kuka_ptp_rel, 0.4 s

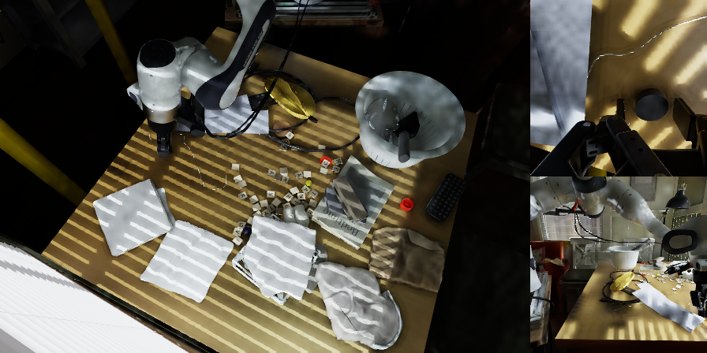R joints -7 66 -36 -73 32 137 41, 632 -441 15, 2 -20 -98, 100 8 1, 50. Camera 1143 -170 834, -45 1 -89, 1 100 0

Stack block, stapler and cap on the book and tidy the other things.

GRIP(6.8)
